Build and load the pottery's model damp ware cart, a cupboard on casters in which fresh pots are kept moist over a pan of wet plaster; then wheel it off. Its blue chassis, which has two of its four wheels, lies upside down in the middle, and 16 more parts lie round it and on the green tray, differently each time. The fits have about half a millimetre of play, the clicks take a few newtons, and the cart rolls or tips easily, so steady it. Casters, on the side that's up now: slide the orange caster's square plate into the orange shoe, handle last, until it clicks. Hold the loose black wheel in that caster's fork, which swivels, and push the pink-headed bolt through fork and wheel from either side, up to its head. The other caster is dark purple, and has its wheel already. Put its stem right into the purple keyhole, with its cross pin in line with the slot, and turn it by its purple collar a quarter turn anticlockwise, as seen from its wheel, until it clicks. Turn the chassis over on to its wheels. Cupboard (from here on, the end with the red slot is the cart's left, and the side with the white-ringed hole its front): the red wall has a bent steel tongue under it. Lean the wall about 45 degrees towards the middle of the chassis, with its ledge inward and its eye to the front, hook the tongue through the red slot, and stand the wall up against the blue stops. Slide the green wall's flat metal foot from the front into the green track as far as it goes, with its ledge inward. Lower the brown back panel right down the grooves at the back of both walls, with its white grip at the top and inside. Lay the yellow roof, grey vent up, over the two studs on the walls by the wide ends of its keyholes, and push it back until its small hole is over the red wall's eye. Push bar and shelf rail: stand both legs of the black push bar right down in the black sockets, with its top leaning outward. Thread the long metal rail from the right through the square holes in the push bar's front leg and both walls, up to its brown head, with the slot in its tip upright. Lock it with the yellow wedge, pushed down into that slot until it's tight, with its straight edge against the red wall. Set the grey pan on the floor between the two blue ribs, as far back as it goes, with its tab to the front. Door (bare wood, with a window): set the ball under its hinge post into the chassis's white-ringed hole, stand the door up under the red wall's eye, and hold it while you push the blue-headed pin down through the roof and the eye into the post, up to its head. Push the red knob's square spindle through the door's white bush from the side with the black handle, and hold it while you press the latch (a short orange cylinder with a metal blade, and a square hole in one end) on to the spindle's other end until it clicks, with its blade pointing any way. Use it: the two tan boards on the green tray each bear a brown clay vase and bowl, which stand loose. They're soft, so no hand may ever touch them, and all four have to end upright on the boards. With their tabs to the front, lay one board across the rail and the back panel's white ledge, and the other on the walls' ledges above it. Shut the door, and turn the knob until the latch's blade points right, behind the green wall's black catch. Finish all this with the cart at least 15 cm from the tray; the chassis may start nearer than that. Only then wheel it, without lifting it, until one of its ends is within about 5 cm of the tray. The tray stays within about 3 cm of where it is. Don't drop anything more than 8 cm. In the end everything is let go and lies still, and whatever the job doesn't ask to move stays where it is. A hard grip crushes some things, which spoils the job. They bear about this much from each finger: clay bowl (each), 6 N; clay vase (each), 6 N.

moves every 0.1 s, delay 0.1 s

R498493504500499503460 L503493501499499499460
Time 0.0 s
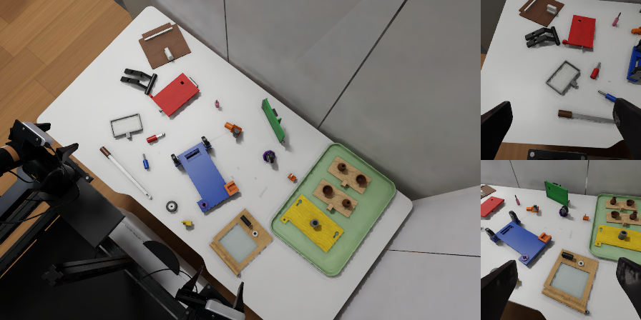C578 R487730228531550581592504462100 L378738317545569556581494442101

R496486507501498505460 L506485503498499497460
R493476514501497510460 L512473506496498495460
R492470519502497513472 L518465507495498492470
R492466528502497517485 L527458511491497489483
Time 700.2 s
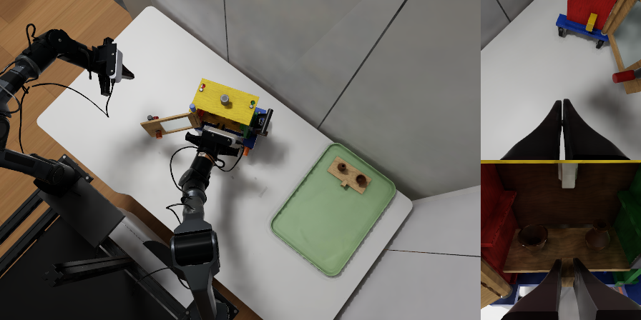C578 R484768335529548583595499468012 L420744364557582502503500400003

R504499508
R503499506
R502499503
hold
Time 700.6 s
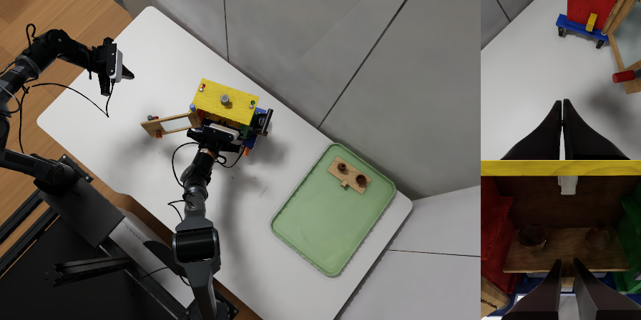C578 R485768338529548583595499468012 L420744364557582502503500400003

hold
hold
R501500501
R502501502
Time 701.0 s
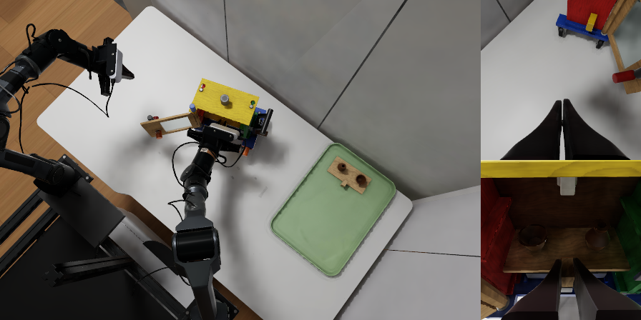C578 R485768338529548583594499467012 L420744364557582502503500400003

R502501503501501501490
R502502503
R501502502
hold
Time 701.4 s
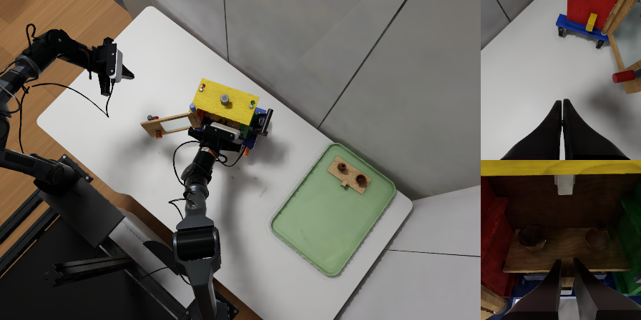C578 R485769339530549582594499466012 L420744364557582502503500400003

R500501501
R500502501
hold
hold
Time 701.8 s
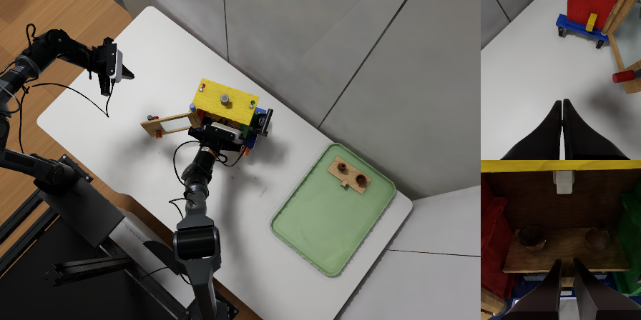C578 R486769339530548582594500466012 L420744364557582502503500400003

R500501500500500500516
R500501500500500500516
R500501500500500500513
hold
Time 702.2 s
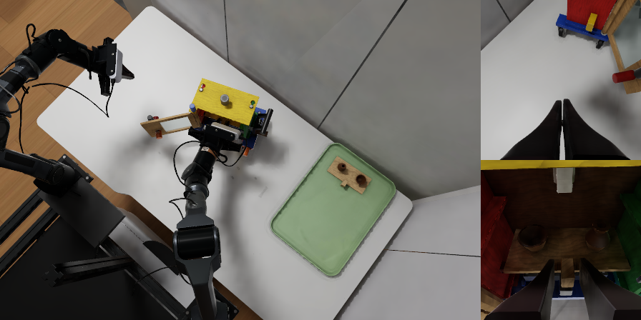C578 R486770339530548582594500466026 L420744364557582502503500400003

hold
hold
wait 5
R497499492
R494498485
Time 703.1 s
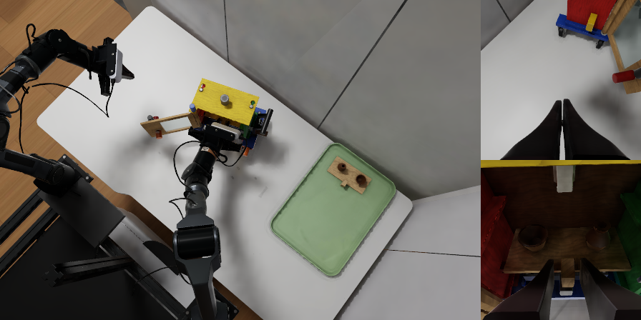C578 R486770339529548582594500466026 L420744364557582502503500400003

R491497473
R487494466
R493493461
R502494458502501500500
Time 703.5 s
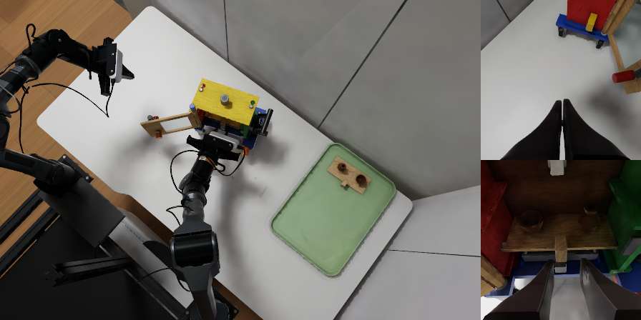C578 R484770330530549582594500465026 L420744364557582502503500400003

R507495464
R516497468502502500500
R525498471502503499500
R532500471502503499500
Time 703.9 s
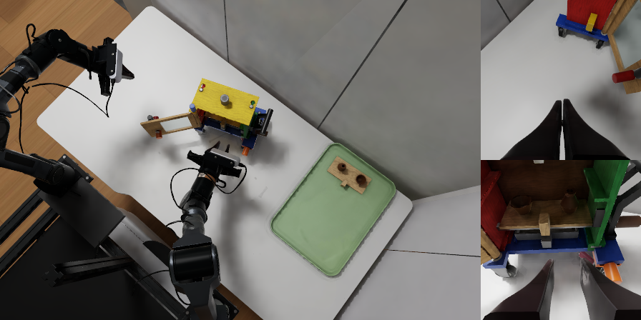C578 R486769320531548582593500464026 L420744364557582502503500400003

R536500473502504499500
R537501475502503499500
R538501477502503499500
R539501478502503499500
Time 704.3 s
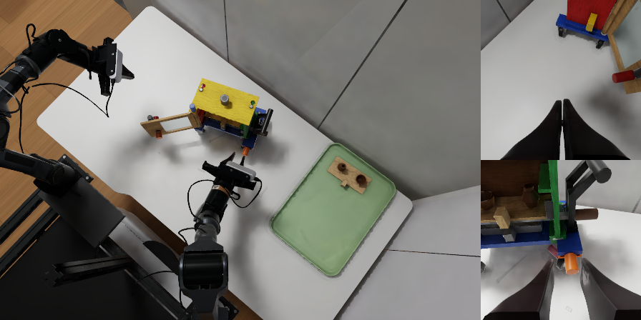C578 R499770310535547581592500460026 L420744364557582502503500400003

R539502478502503499500
R538502479502503499500
R525500486
R524500486502502499500
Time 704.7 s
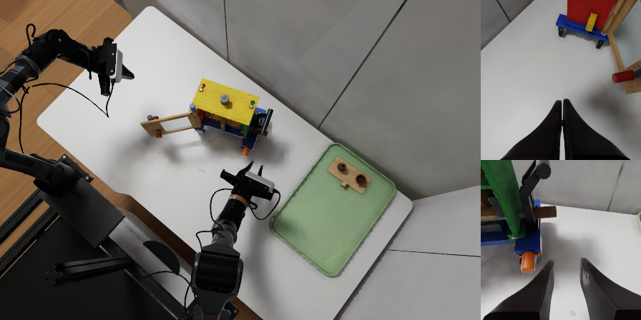C578 R511771305539546580590499457026 L420744364557582502503500400003

R528502484
R535504481501503499500
R525504485
R524506485501502500500
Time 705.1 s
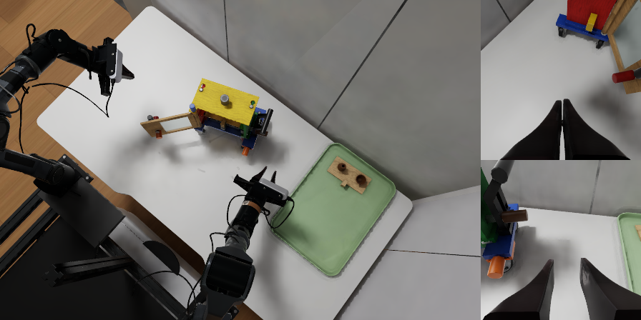C578 R522771300542543580589500453026 L420744364557582502503500400003

R528508484500502500500
R535509481500503499500
R524507485
R525507486501502500500
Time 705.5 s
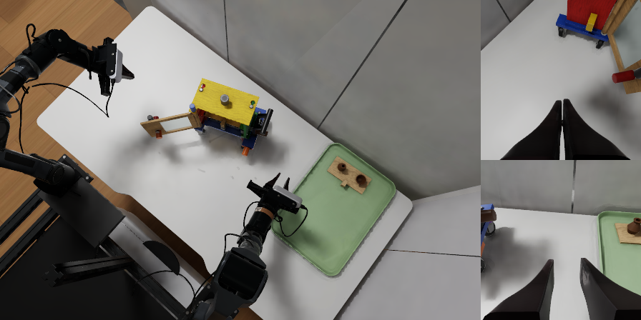C578 R533773295545543579587500450026 L420744364557582502503500400003

R529507486501502500500
R536508484501502499500
R525504489
R526504490501502499500
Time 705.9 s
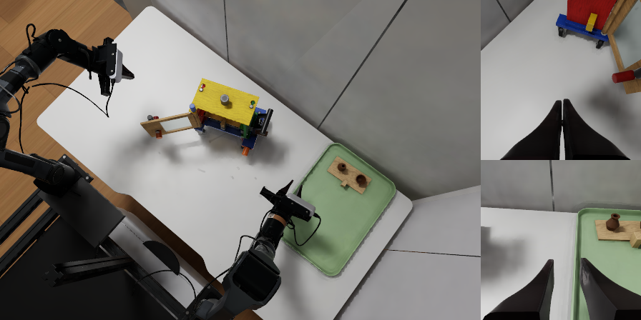C578 R543776290547542577585500448026 L420744364557582502503500400003

R530506489502502499500
R537507487502503499500
R526505490
R526505493501502499500
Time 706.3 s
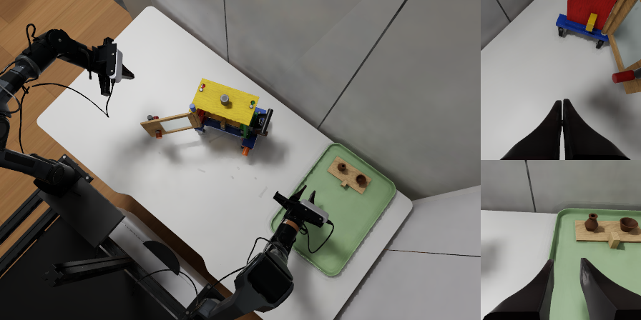C578 R551778287549541577584500446026 L420744364557582502503500400003

R530507493501502499500
R535509493501502499500
R536511493501503500500
R532512497
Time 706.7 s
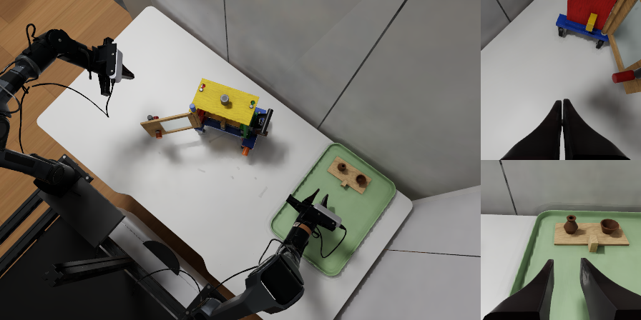C578 R563780284552539576583499444026 L420744364557582502503500400003

R526512499500502500500
R517509499
R513509501
R511508503
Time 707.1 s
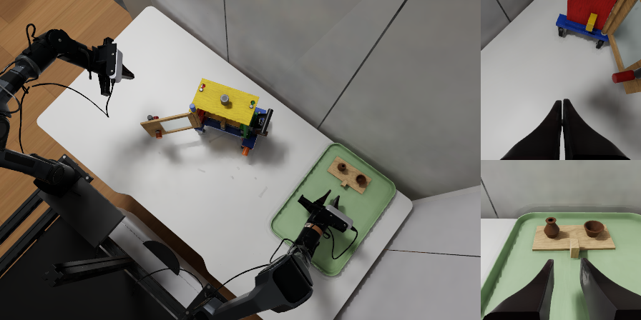C578 R571783284554538575581500442026 L420744364557582502503500400003

R510508503
R509508503
R508507502
R505506501
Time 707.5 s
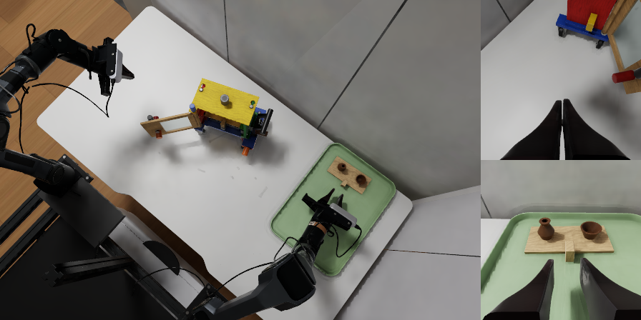C578 R575785285554537575581500442026 L420744364557582502503500400003

R505505501
R505505502
R506506502
R504505501
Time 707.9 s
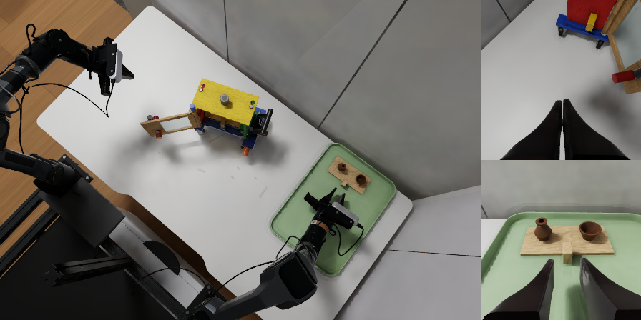C578 R576786286554537575581500442026 L420744364557582502503500400003

R502504500
R500503499
R500502499
R500502499
R500502499
R500502499
R500502499
R500502499
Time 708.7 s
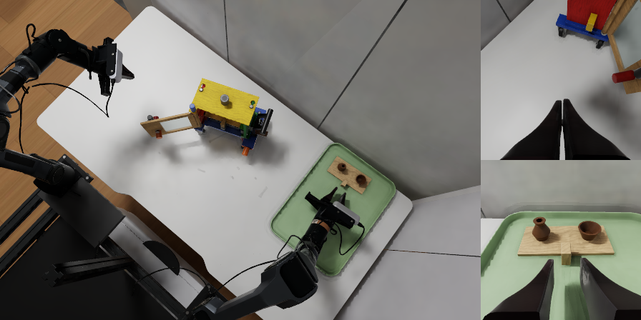C578 R577787286554538575581500442026 L420744364557582502503500400003

hold
hold
hold
R503503505
R506505510
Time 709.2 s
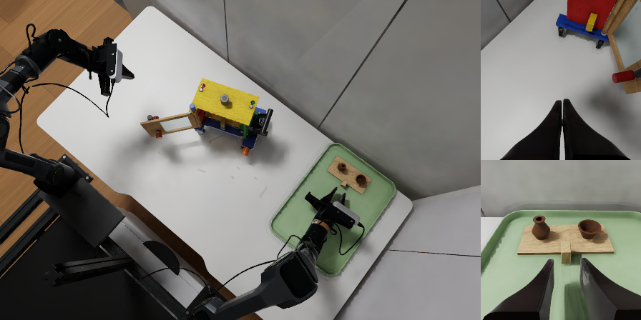C578 R577787286554538575581500442026 L420744364557582502503500400003

R509506513
R509506514
R506504511
R505504510
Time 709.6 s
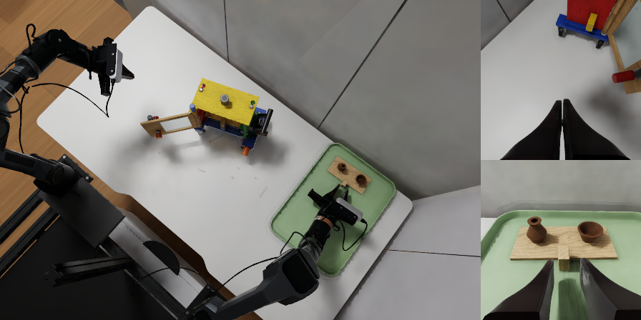C578 R580789289554539575581499442026 L420744364557582502503500400003

R504503508
R505503509
R504502508
R504502508
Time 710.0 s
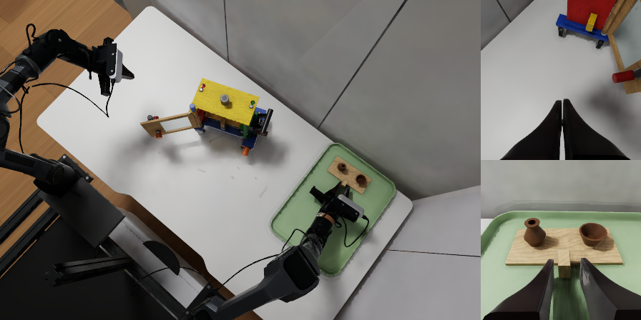C578 R582791291554539575581499442026 L420744364557582502503500400003

R504502508
R503502507
R502501505
R500500503
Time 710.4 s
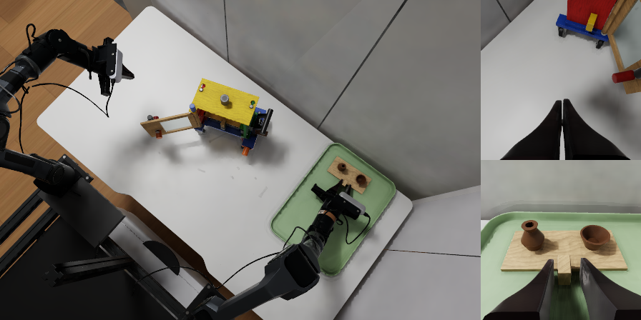C578 R583792293554539575581499442026 L420744364557582502503500400003

R500499503501501500473
R499499503501501500473
R500499502501501500487
R500499502501500500489
